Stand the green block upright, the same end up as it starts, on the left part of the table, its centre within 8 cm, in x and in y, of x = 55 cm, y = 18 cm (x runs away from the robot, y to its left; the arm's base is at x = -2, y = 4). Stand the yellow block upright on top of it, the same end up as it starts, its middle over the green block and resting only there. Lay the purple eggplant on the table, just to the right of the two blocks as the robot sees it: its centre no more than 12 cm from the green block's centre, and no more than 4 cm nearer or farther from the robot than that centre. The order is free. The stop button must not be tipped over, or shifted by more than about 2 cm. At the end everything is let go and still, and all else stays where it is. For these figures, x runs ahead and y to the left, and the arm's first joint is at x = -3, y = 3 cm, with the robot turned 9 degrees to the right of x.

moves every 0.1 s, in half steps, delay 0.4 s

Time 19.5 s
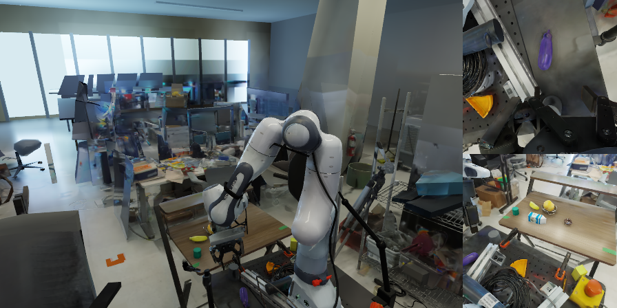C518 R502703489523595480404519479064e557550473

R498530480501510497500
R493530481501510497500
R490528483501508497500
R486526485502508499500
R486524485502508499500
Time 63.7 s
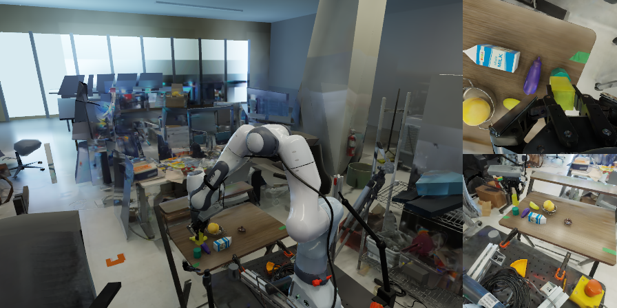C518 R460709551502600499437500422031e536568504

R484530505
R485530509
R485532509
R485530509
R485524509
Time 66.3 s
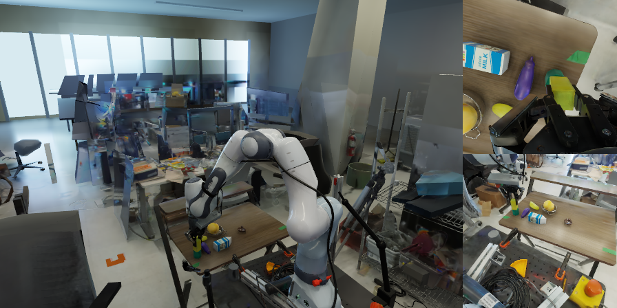C518 R457717549501600499437500422031e532572506

R503498498500500500511
R505500497
R505500497
R503500498
hold
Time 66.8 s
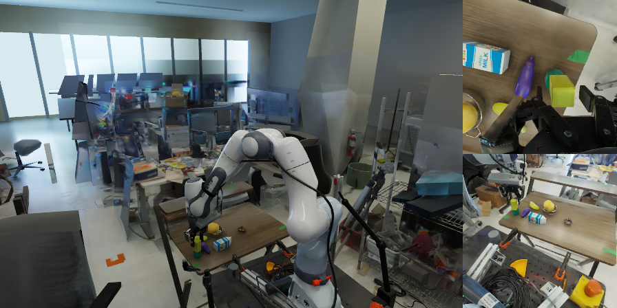C518 R457717549501600499437500422059e532572506

hold
hold
hold
hold
R500462500
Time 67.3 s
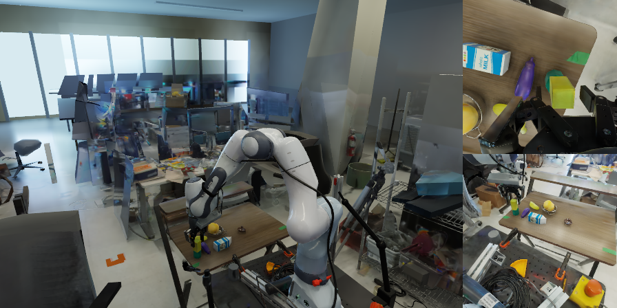C518 R458717549501600499437500422060e532571506

R500424500
R502382499500500500515
R505352492497500499515
R508384486495500499511
R510428482493498497500
R512474481492498498500
R509502480490498499500
R504510484490498499500
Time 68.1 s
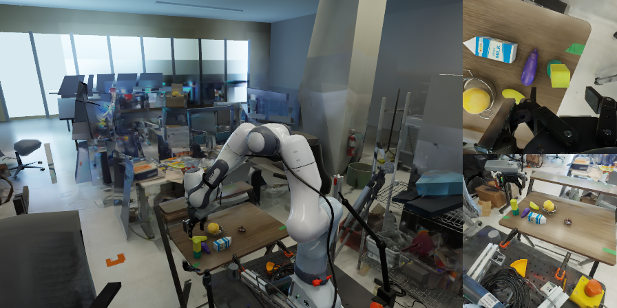C518 R456702551500600503436502423074e537566502

R501506486490498499500
R497502490493496500500
R495502496
R495500499
R494500501
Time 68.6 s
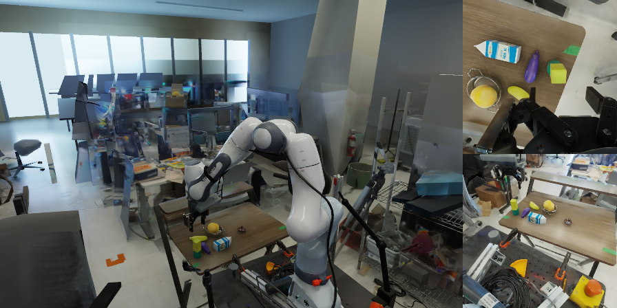C518 R458695550500600502436502423075e541562498

R495500503
R493500504
R496502505
R497502502
hold
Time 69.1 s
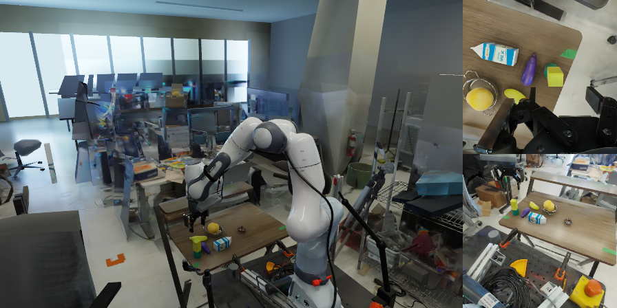C518 R458695548500600500437500422075e541562498

hold
hold
hold
hold
hold
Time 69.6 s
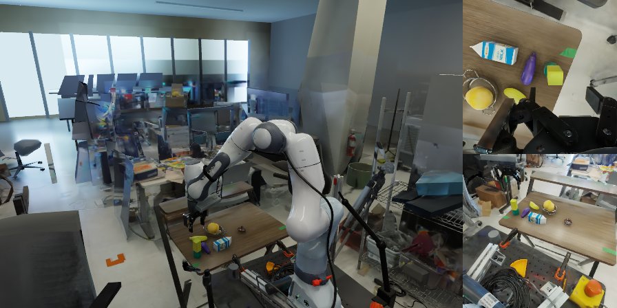C518 R458696549500600499437500422075e541562498

hold
hold
hold
hold
hold
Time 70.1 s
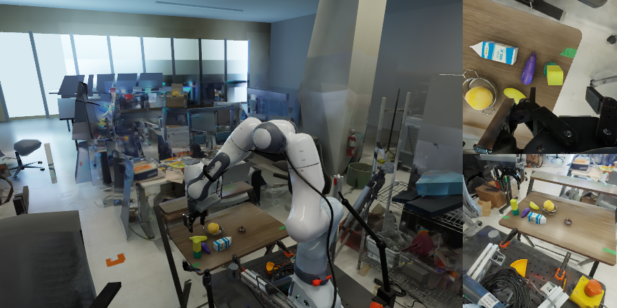C518 R458696549500600499437500422075e541562498

hold
hold
hold
hold
hold
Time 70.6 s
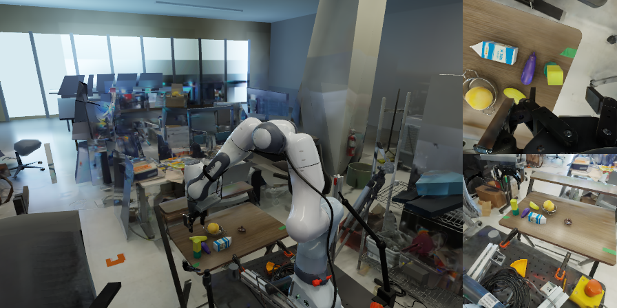C518 R458696549500600499437500422075e541562498

done
